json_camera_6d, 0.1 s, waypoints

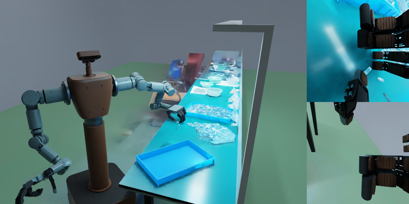R -576 495 1204, 56 81 -17, 69 -35 63, 144, tips -79 -43 124, -125 -204 92, -101 -217 86, -14 -82 62, 5 -92 53. L 220 172 2024, 14 95 26, 89 0 -46, 32, tips -72 80 102, -74 120 110, -52 133 110, -12 83 61, 8 92 53. Base. Camera 863, 0 -94 -34
{"right": {"position": [-0.576, 0.495, 1.204], "rotation": [-0.450, 0.475, 0.756, 0.695, -0.346, 0.631], "gripper": 0.144, "thumb": [-0.079, -0.043, 0.124], "index": [-0.125, -0.204, 0.092], "middle": [-0.101, -0.217, 0.086], "ring": [-0.014, -0.082, 0.062], "little": [0.005, -0.092, 0.053]}, "left": {"position": [0.220, 0.172, 2.024], "rotation": [0.439, -0.298, 0.848, 0.888, 0.001, -0.460], "gripper": 0.032, "thumb": [-0.072, 0.080, 0.102], "index": [-0.074, 0.120, 0.110], "middle": [-0.052, 0.133, 0.110], "ring": [-0.012, 0.083, 0.061], "little": [0.008, 0.092, 0.053]}, "base": [0.000, 0.000, 0.000]}

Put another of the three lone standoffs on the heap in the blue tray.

{"right": {"position": [-0.576, 0.495, 1.204], "rotation": [-0.452, 0.474, 0.756, 0.697, -0.341, 0.630], "gripper": 0.145, "thumb": [-0.079, -0.043, 0.124], "index": [-0.125, -0.204, 0.092], "middle": [-0.101, -0.217, 0.086], "ring": [-0.014, -0.082, 0.062], "little": [0.005, -0.092, 0.053]}, "left": {"position": [0.220, 0.172, 2.024], "rotation": [0.439, -0.302, 0.846, 0.888, 0.002, -0.460], "gripper": 0.035, "thumb": [-0.071, 0.080, 0.103], "index": [-0.074, 0.120, 0.110], "middle": [-0.052, 0.133, 0.110], "ring": [-0.012, 0.082, 0.061], "little": [0.008, 0.092, 0.053]}, "base": [0.000, 0.000, 0.000]}
